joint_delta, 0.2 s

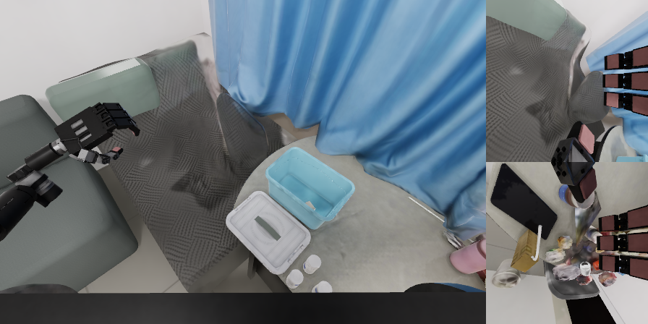R joints 20 -92 -66 -82 20 -63 -17, -15 -615 171, 63 12 -77, 19 -98 0, 57, tips -25 92 160, -25 152 178, -30 172 152, -28 191 124. L joints 28 62 166 16 166 -79 -37, 703 439 282, -10 -85 -51, -96 22 -17, 69, tips -26 -97 158, -16 -169 179, -23 -192 155, -23 -209 125. Torso joints 10. Base. Camera 114 1 917, 61 -1 -79, 0 -100 1

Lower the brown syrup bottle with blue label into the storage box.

R514495507516484498509499t500500500i500500500m500500500r500500500 L500500500500500500500499t500500501i500500500m500500500 B500500500
